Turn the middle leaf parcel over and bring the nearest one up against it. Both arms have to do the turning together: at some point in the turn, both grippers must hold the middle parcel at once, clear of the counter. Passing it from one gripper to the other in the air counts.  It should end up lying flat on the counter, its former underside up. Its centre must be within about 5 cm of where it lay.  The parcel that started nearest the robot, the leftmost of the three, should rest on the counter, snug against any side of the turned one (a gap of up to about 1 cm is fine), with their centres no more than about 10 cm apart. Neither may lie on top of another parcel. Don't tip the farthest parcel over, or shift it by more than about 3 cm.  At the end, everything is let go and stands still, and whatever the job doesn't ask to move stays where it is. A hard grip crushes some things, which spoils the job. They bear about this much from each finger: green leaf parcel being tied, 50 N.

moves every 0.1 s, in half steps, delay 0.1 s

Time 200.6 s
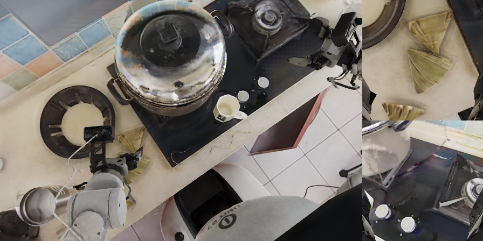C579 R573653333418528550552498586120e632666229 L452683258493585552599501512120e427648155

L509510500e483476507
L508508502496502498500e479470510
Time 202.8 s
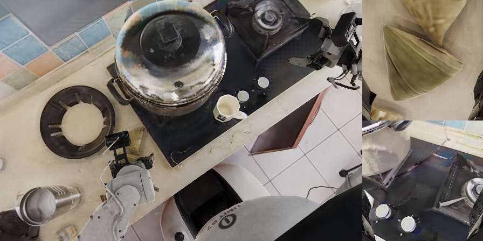C579 R573654333418528550552499586120e633664228 L456711251482594530595509530120e427649165

Re517484497 L503536499
Re515486496 L503520499
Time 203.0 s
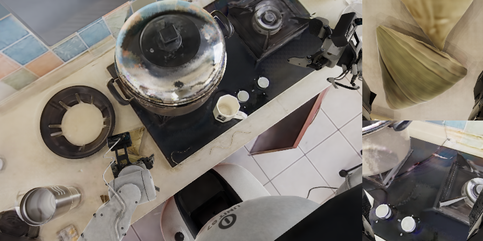C579 R573653333418528550552499585120e634664228 L456715251482594529595509530120e429650164

L503508499
L502502501500500500470
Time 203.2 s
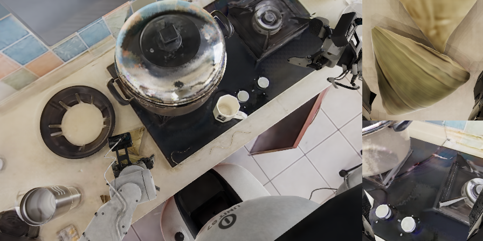C579 R573654333418528550552498586120e635663228 L456716250482594529595509531120e429651164

L504502500500500500470
L504500500500500500481
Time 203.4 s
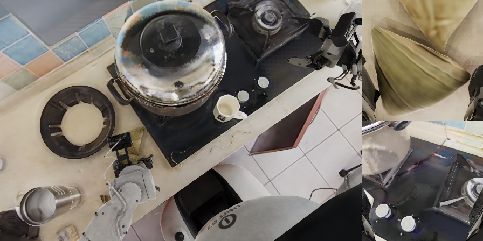C579 R573654333418528550552498586120e635663228 L456716251482594529595509531105e429651164

L503502499500502500490
L503502499500502500492
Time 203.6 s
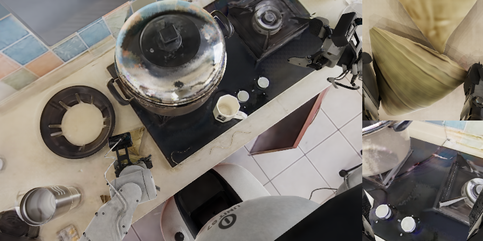C579 R573653333418528550552498586120e635663228 L456716251482594529595509531098e429651164

L503502499500500500492
L501502498498500499492
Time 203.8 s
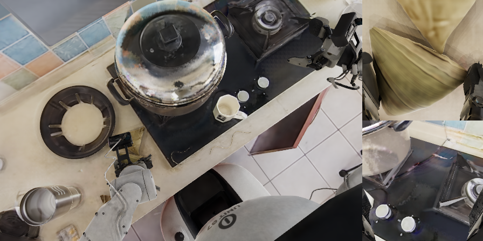C579 R573654332418528550552498586120e635662227 L456716251482594529595509530098e429651164

R483506476496490500500 L504474497508506497490
R466512452491480500500 L504446497517512497490
R470514456492482498500 L496446503516510499490
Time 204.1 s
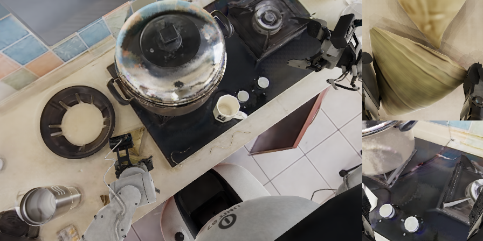C579 R571654329416528546548500588120e636661227 L458714250484593532596507528098e428650162

R470514456492482498500 L499452502519512498490
R462516446489478499500 L501448498524514496490
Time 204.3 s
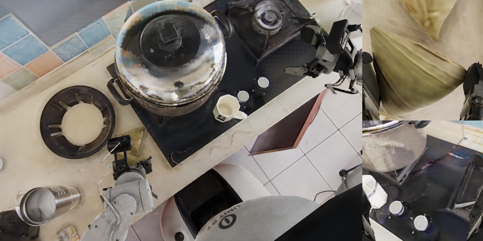C579 R568655325413530540542502591120e638660227 L458709250486591538597505524098e427648157

R470514456492484498500e521476495 L498460495519510498490
R470514456492484498500e521474497 L501466494519512498490
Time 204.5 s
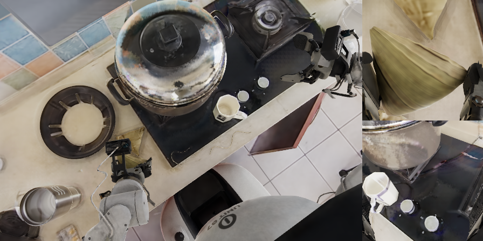C579 R564656320411531532536505593120e640658226 L458704250490588546598502519097e426646152

R463516444490478497500 L507462490524518496490
R470514454492482498500 L501470489521512499490
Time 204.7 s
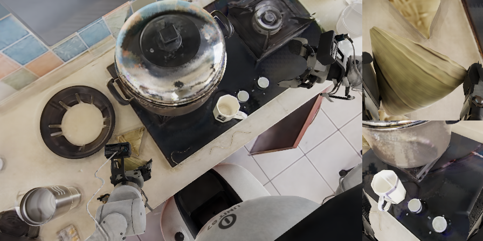C579 R561657315409532526530508595120e642655226 L459701249494585553599499514097e426643147

R471514454492482498500 L502472487521512499490e503470444
R463516444489478499500 L508466488525516495490
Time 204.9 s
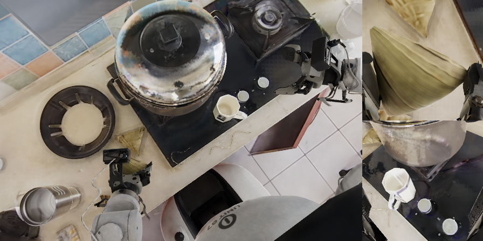C579 R558658311408533519524510597120e643654226 L460698248497580559600497509097e425639140

R470514456492482498500 L502474487517512497490
R470514456492482498500 L500474487518512500490
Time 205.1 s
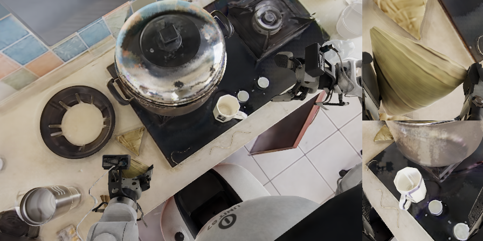C579 R554660305407534511517513598120e644652227 L461695247502575566600495503097e426635134

R463514444489478499500 L507464490526516497490
R471512454491482500500 L502476487519512498490
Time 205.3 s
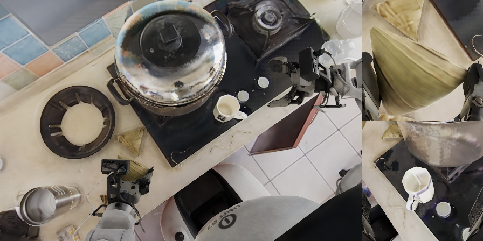C579 R551661301406535504510516598120e645651229 L462692246507570571600493497097e425630131

R471512454492482498500 L502476487519514498490
R465514445489478499500 L506466487526518497490
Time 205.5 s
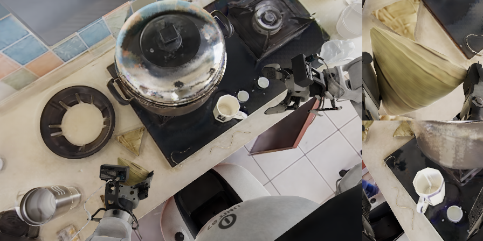C579 R548662296406535497504519598120e646650230 L462690245511564576599492492097e425624127

R471512454491482500500 L502476487518512500490
R471512454492482498500 L502478487516512499490
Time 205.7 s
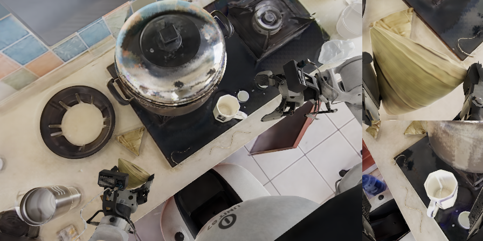C579 R545663291407535489497522597120e646649232 L463687243517557580599492485097e425618125

R463512444491478500500 L508466488524518496490
R469510455493482501500 L502478487519512498490
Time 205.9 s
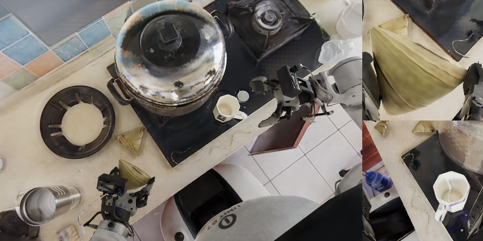C579 R542665286408535482491525596120e647648235 L464683242522551583597492479097e424614124

R469508455493482501500 L502478487519512498490
R463508448491478500500 L507468486524518496490
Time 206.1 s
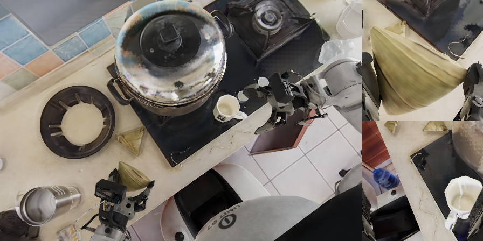C579 R539666281409534475485528595121e647647238 L465681241527544586596493474097e424610124

R470506458493484501500 L502480487516512499490
R467500459490488502500 L501480489518512500490
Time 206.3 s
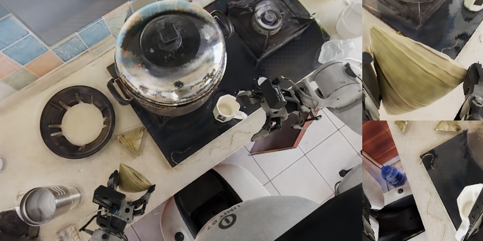C579 R535667276411534468478531593121e647647241 L466678240532537587594494468097e424608124

R457498452487486503500 L509466487526518497490
R466496461492488503500 L501478489519512498490
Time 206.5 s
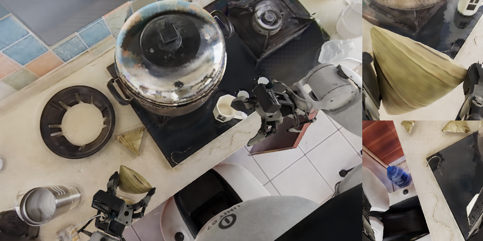C579 R532667272413532463474534590121e646647244 L467675238537529588592495462097e424607124

R463488466491494504500 L501478489517512497490
R452480463487498507500 L506468487524516496490
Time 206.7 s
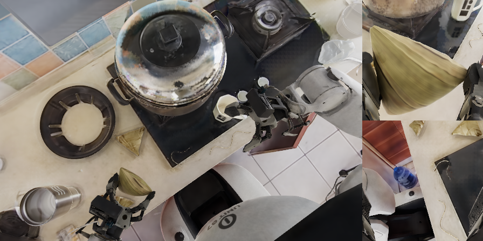C579 R528667268414530459471537588121e645647247 L468673237542523588591497458097e424606124

R461484467490496506500 L503476490519512498490
R460480469490498506500 L504478491519512498490
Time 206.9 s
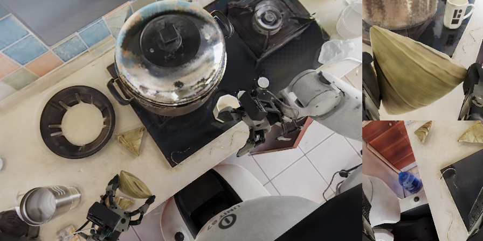C579 R523665265413526457470540586121e644649248 L468670236547516587588499453097e424606124

R448474465487502507500 L508468488524516496504
R456474467489500508500 L504476491520514496500
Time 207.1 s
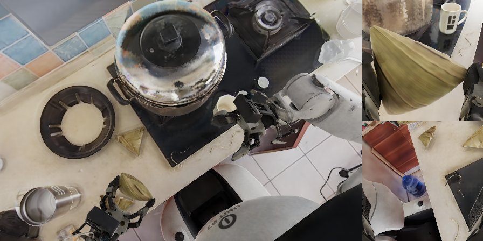C579 R519663262413523457470543585121e642650250 L469667234552508585585502448097e424607124

R456474467488500510500 L504476491519514498490
R447472467487502509500 L505466489526516497490
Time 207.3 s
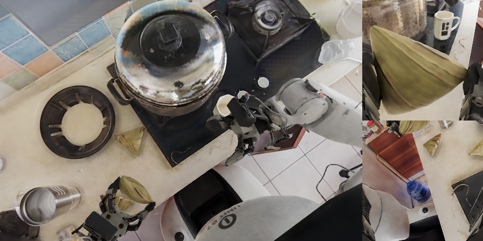C579 R514661259412519456469546583121e640653250 L470665233556502583583504444097e425609124

R455474469489500508500 L504470493521512497490
R455472469488500510500 L504472493521512497504
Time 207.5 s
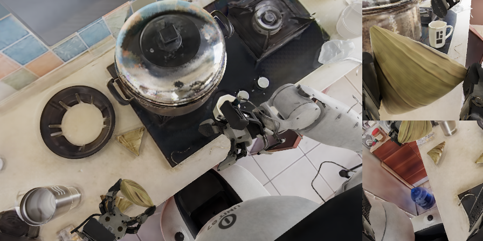C579 R509659255411514456468549581121e637657251 L471662231561495579579508440097e425611124

R448470465487502509500 L506466487526516497500
R456474467487502507500 L502472492521512497500
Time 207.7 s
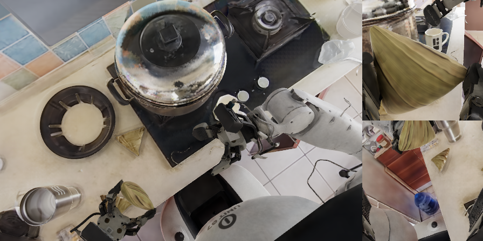C579 R505656252410510457468552579121e634660250 L472659230565487575576512436097e425614124

R456472467488502510500 L503472495521514497500
R448470465487502509500 L507466490526518497490
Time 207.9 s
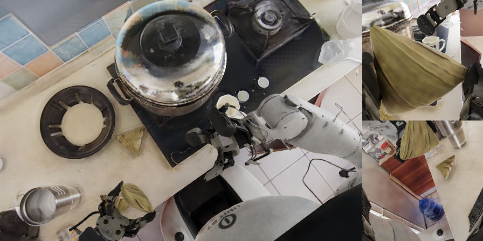C579 R500654249410506457467555577121e630664249 L473657229568481571573515434097e425617124

R458472468487500509500 L504470493521512497504
R458472468488500510500 L502470492521512499500
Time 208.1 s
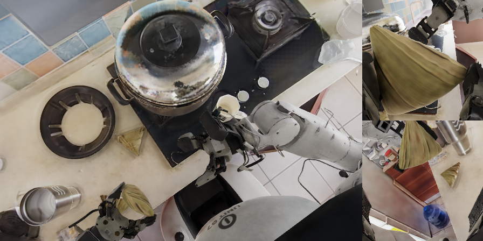C579 R495651246409502458467557575121e625668248 L474654227572475565569520431097e425620125

R453476470487502507500 L505468489521514497500
R457476470487500507500 L504470493521512497500
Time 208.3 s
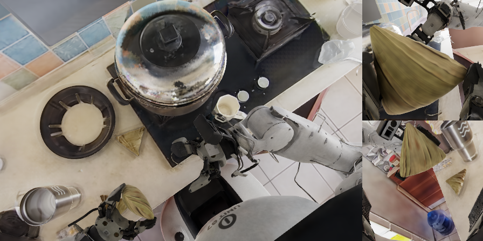C579 R491649243409498459466560573121e621671246 L474651226575470559566524429097e425622126

R475484483493500505500 L501482498512506499500
R479488488494500504500 L498486499510506498500
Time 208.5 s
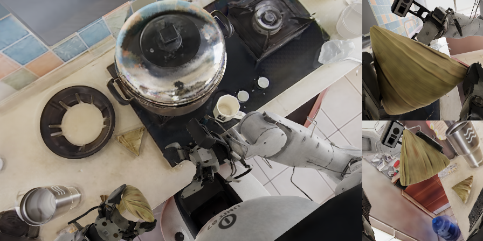C579 R487647240409494459464561570121e617674245 L475649225576465555564528428097e425624126

R478490487494500504500 L500484496512508499500
R479488485494500504500 L502484496512506499500
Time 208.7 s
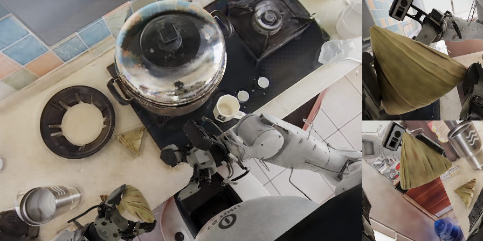C579 R485646239409492459464562569121e615675244 L475648225577463552562529427097e426626127

R481490488 L502484496511504501500
R485492490496500503500 L501488498509504500500
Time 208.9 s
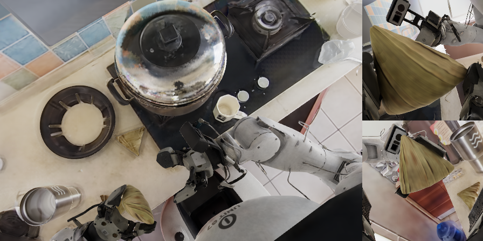C579 R483645237409491460463563568121e613676243 L476647224578461549561531427097e426627128

R487494494 L498488499507504499500
R489496495496502503500 L498490499506504501500
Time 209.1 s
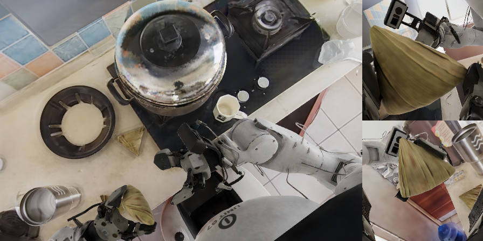C579 R482644237409490460463564567121e611677242 L476646224579460547560533427097e426628128

R489494495 L501490498506504501500
R488496492 L501490498507502499500e505514498
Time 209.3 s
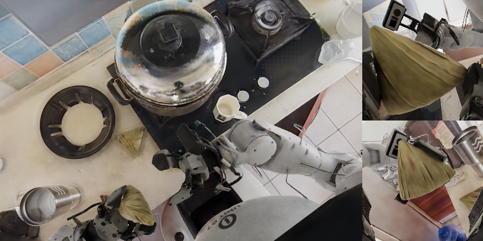C579 R481643236409488461463564567121e610677242 L476646223579459545559534427097e426629128

R490496493497500501500 L500490500507502499500e505514498
R494498495 L498494499
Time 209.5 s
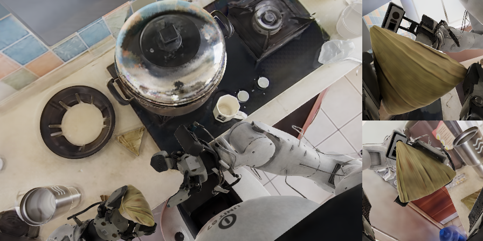C579 R480643235409488461463564567121e609678241 L476645223580458543559535427097e426630128

L497496501
L497496501
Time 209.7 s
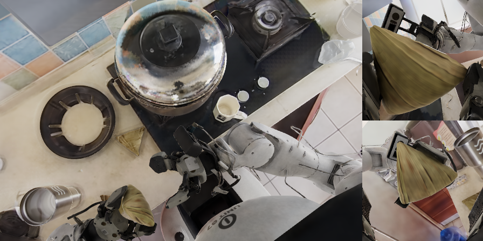C579 R480643235409487461463565567121e609678241 L476645223580457543558536427097e426630128

L497496501
L498494499
L500496500
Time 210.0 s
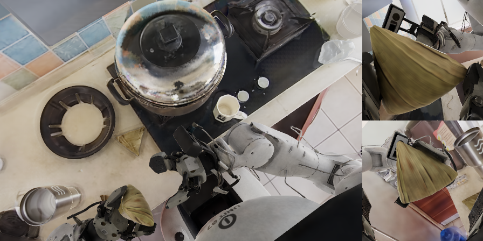C579 R480643235409487461463565566121e609678241 L476645223580457543558536427097e426630128

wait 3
R480508486499498497500
R459516471497496496500
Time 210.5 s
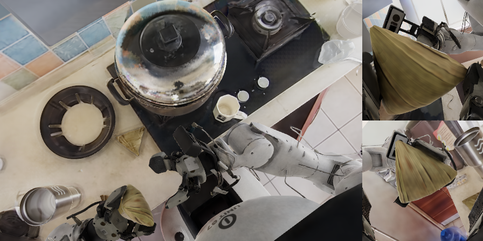C579 R478644234409488461463565566121e607679240 L476644223580457543558536427097e426630128

R472508475
R475506479 L500500500500500500490
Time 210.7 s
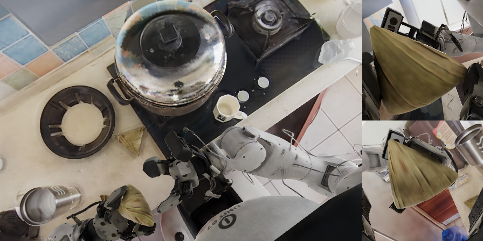C579 R475645232409488460463566565121e604680240 L476644223580457543558536427097e426630128

R469508478501498498500 L500500500500500500504
R472506479
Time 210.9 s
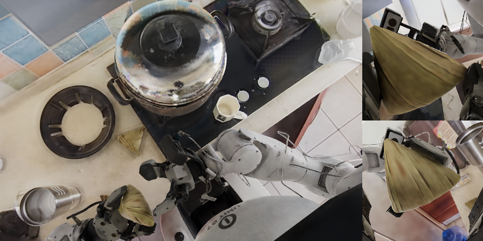C579 R472646230409489460463566565121e602680239 L476644223580457543558536427096e426630128

R477502484
R480502486
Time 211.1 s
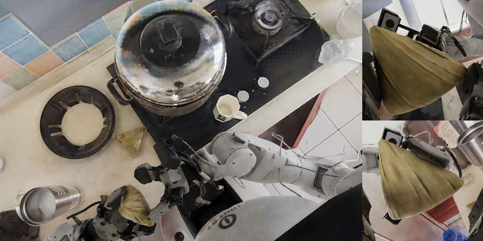C579 R469647228409489459463566565121e598681238 L476644223580457543558536427096e426630128

R481500488
R485502490
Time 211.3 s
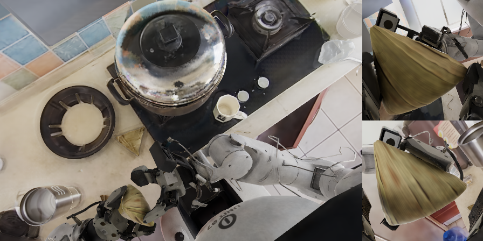C579 R467647226409489459463566565121e597681238 L476644223580457543558536427096e426630128

R491500496
R493500496
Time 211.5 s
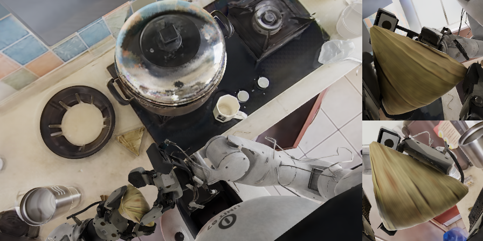C579 R466647226409489459463566565121e596682238 L476644223580457543558536427096e426630128

R491500496
R490500493
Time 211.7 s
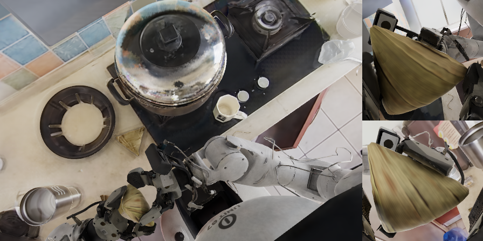C579 R465647225409489459463566565121e595682238 L476644223580457543558536427096e426630128

R488500492
R492500494
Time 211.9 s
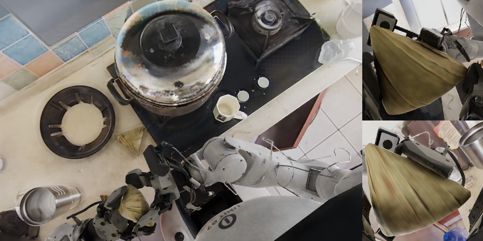C579 R464647225409489459463566565121e594682237 L476644223580457543558536427096e426630128

R496500498500498500473
R499500502500498500473
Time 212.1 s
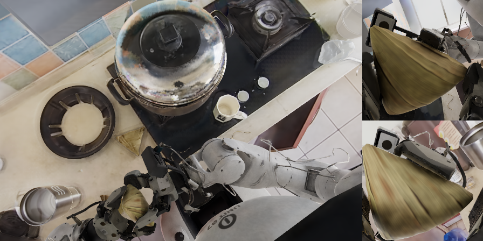C579 R464647224409489459463567565116e593682237 L476644223580457543558536427096e426630128

R500500500500500500483
R500500500500500500490
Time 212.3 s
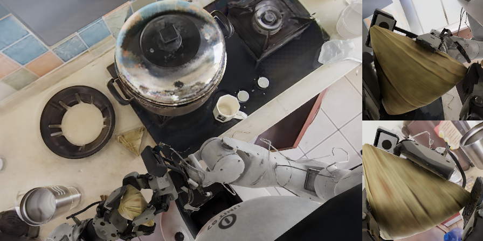C579 R463647224410489459462567564105e593682237 L476644223580457543558536427096e426630128

R500500500500500500490
R500500500500500500490
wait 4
L500502500500500500524
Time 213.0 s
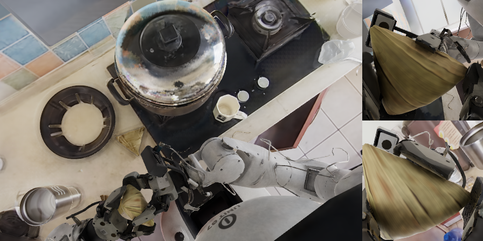C579 R463647224410489459462567565105e593682237 L476644223580457543558536427096e426630128

L500502500500500500524
L500500500498500499516
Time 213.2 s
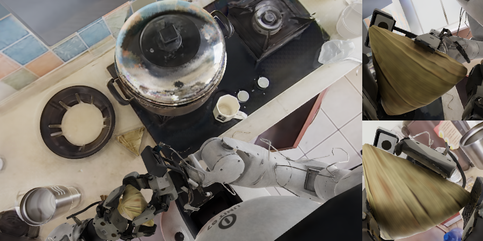C579 R463647224410489459463567565105e593682237 L476644223580457542558537427110e426630128

hold
hold
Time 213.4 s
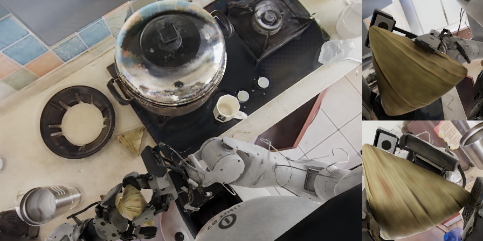C579 R463647224410489459463567565105e593682237 L476644223580457542558536427119e426630128

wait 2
R519498512 L491502496
R538494523 L484502492
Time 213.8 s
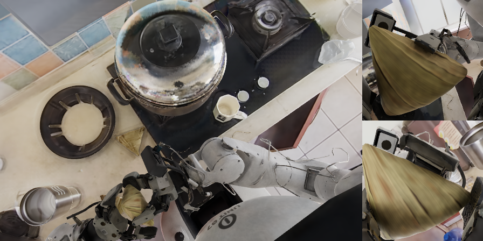C579 R464647225410489459462567564105e594682237 L476644223580457543558536427119e426630128

R539500526504498497490 L482504491499498502500
R530506524507496495490 L482506491498498504500
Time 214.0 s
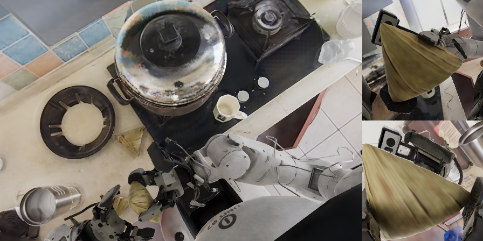C579 R468647227410490458463567564105e597681238 L474644222580457543558536427119e426629128

R514518521513494491490 L479506492495496506500
R504524520521490488490 L478506491490494506500
